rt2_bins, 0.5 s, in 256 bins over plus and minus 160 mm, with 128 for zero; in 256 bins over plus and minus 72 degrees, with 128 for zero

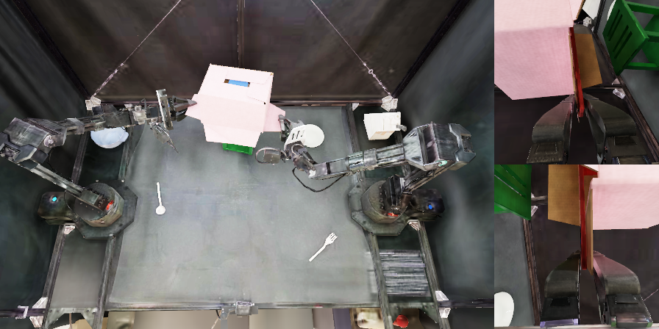R 226 -120 210, 90 40 -15, 17 -1 99, 8. L 284 156 208, 26 -96 -11, -18 6 -98, 8. Camera -308 4 1033, 42 -2 -91, -2 -100 1

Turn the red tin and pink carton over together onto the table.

0 109 131 139 135 156 129 255 110 131 140 134 157 130 255
